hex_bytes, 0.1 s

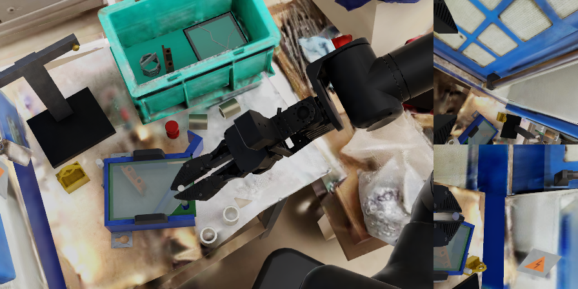R -59 855 235, -79 50 -35, -41 0 91, 11. L -174 492 -144, -45 82 36, 62 -1 79, 108. Camera 1032, 0 94 35, 100 0 0

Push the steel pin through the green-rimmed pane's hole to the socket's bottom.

7DA800812800800800FFF800800800800800800000
